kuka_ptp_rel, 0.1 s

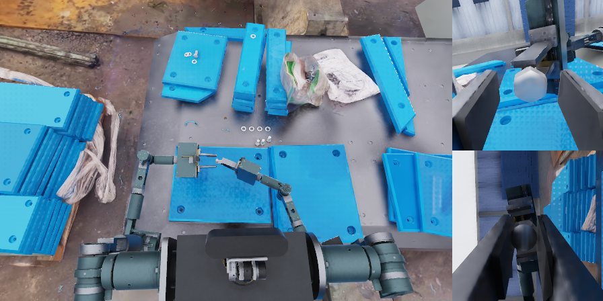R joints -105 95 74 -97 86 48 -6, 409 32 258, 45 89 -1, -3 1 -100, 15. L joints -94 -94 100 -91 -87 83 93, 414 80 260, -5 -100 1, -99 5 -16, 41. Camera 27 42 1396, 36 -2 -93, -3 -100 1

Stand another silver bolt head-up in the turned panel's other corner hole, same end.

R: PTP_REL {A1 -0.22, A2 0.08, A3 -0.01, A4 0.03, A5 0.06, A6 -0.18, A7 -0.25}
R: GRIP(8.6)
L: PTP_REL {A1 0.05, A2 -0.17, A3 0.58, A4 -0.13, A5 0.22, A6 -0.54, A7 -0.09}
L: GRIP(40.1)
